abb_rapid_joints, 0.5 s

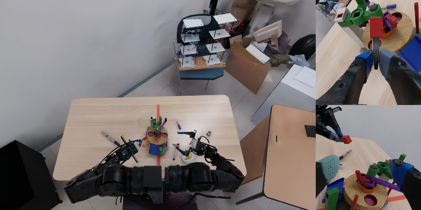R joints 4 54 -39 76 5 26 65, 245 -106 237, 37 92 12, 88 -39 26, 63. L joints 10 -62 35 111 -12 -1 -6, 255 96 190, 66 -65 -39, -75 -51 -42, 6. Camera -131 -18 1224, 52 1 -86, -2 -100 -2
T_ROB_R: MoveAbsJ [3.8,54.0,-39.4,76.3,5.1,25.8,65.0], vmax, fine, tool0;
T_ROB_R: g_MoveTo 62.7;
T_ROB_L: MoveAbsJ [10.2,-62.3,35.2,111.1,-12.4,-1.3,-6.1], vmax, fine, tool0;
T_ROB_L: g_MoveTo 6.5;

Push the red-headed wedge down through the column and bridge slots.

T_ROB_R: MoveAbsJ [19.3,53.2,-45.1,75.8,-8.7,27.4,67.9], vmax, fine, tool0;
T_ROB_R: g_MoveTo 38.6;
T_ROB_L: MoveAbsJ [-6.5,-59.5,38.1,113.2,-4.8,-20.0,-5.7], vmax, fine, tool0;
T_ROB_L: g_MoveTo 0.0;
